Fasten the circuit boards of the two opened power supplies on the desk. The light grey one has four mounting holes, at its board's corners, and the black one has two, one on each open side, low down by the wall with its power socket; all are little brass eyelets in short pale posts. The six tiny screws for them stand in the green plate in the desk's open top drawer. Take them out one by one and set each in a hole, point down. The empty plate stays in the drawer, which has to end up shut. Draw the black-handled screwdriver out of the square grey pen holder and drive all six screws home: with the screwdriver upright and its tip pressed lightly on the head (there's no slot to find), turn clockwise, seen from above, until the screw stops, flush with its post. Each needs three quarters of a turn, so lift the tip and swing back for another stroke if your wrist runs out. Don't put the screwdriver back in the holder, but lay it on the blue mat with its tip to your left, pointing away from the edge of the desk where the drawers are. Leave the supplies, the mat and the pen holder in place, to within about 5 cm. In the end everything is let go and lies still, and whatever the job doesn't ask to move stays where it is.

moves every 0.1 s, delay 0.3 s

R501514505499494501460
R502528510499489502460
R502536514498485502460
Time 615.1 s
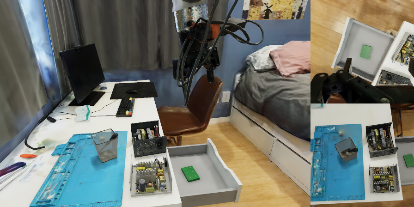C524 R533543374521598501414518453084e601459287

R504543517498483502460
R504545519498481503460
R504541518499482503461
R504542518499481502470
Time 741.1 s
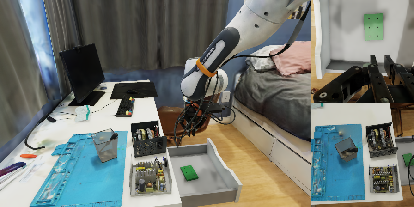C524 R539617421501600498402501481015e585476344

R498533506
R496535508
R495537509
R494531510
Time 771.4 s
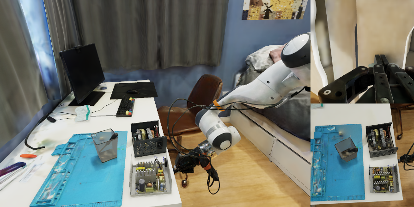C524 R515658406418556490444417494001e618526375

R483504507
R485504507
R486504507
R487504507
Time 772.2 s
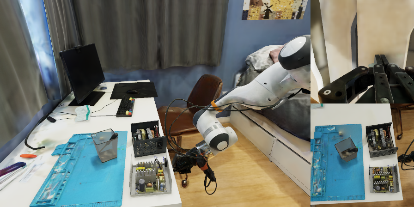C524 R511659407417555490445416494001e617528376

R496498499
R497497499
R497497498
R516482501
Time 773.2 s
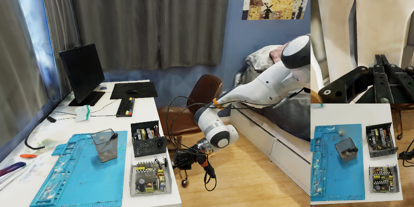C524 R513656411416554492446416494001e618527375

R524445482499498473500
R522441484501499468500
R522438485502499465500
R525437487502500464500
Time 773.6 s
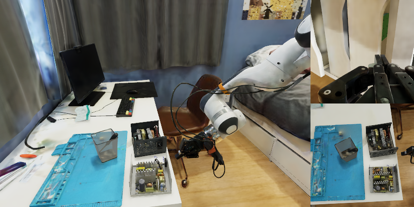C524 R521640414421561494440421493001e618508369

R529437489503501463500
R530437491503503464500
R527440489503504466500
R525444489502505468500
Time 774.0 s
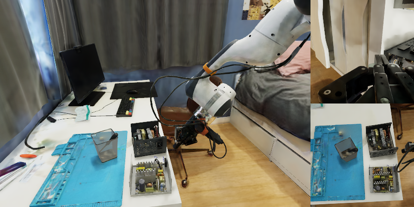C524 R519624412441581493420441489001e601486356

R521451489502505468500
R518457491502505469500
R512463495504502475532
R508468498505499481532
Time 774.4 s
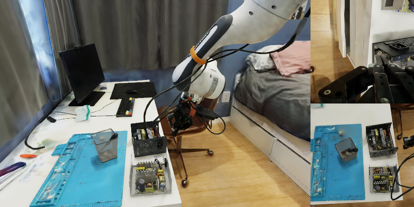C524 R517607411470595497406469485001e587472338

R505475500508493490529
R504479502509488497520
R502483501510485501512
R499485501512481504500
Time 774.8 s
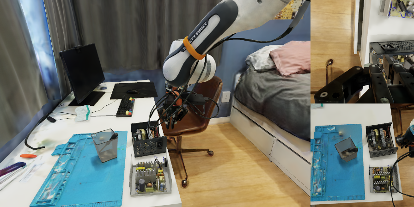C524 R511596408489599502403490479016e583468330

R496489498512479505500
R493492496512479506500
R489494495512479507500
R487496495512479507500
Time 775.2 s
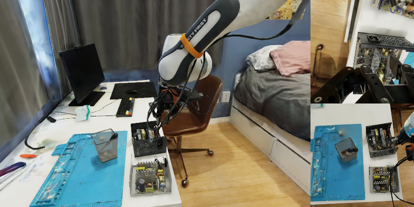C524 R503591408484598510408489462032e583467327

R485499496512478507500
R484502498512478507500
R483504500512478507500
R481506502511478507500
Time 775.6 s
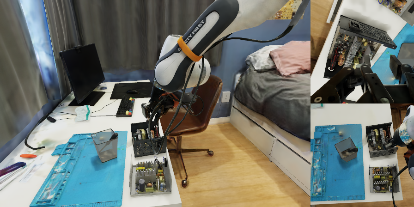C524 R492589405471594516421487440032e582467327

R480506503511478507500
R478506504512478508500
R489505508508485505500
R489505509508487505500
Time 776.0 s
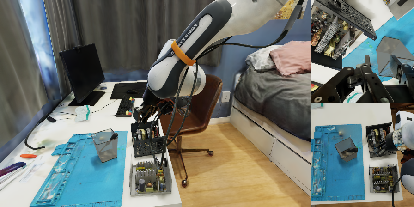C524 R482588402460590519437488423032e581469329

R490504510507487505500
R489503508507487505500
R496504509505491503500
R498504510505492502500
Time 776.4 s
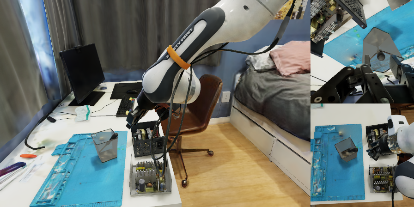C524 R472589400448584518456492411032e581473336

R500504509506492502500
R500504508506492502500
R502504508505493501500
R503505508504494501500
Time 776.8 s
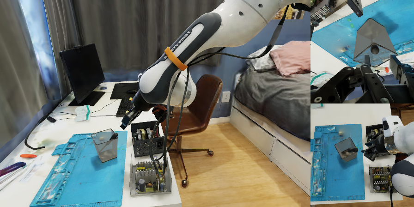C524 R466589400442580516466494406032e582476342

R503504508504494501500
R503504508505494501500
R505504508504494501500
R508504508503496500500
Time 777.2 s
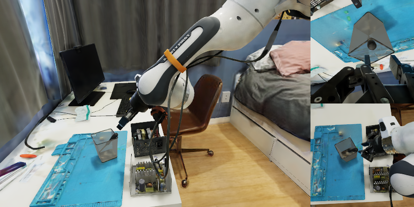C524 R462589399439578515472496404032e582478346

R510504509503498499500
R512504509503499499500
R513504508503499498500
R513504508502499498500
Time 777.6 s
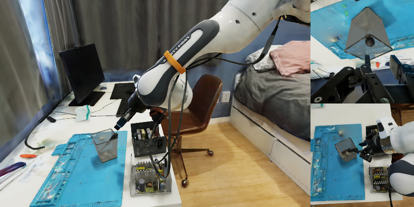C524 R460589399437576513476497403032e583480348

R513504507502499498500
R513504507
R511504504
R508504501
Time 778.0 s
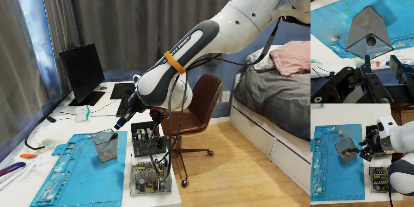C524 R460589400437576514477498403032e583481349

R504502498
R502501497
R501500498
hold
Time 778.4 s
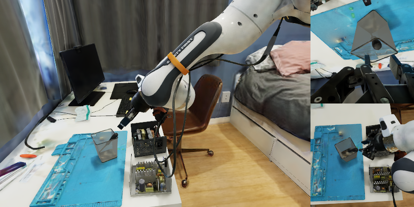C524 R463590402437577514477499403032e584481349

hold
hold
hold
hold
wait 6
